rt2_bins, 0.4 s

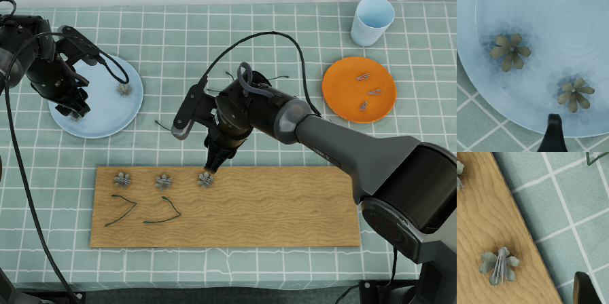R 294 0 71, 13 18 -98, 90 -44 4, 20. L 378 272 69, 0 0 -100, -69 -72 0, 43. Camera -2 10 847, 34 -3 -94, -3 -100 2

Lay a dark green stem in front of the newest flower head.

0 146 120 127 117 136 144 199 128 128 128 128 128 128 146
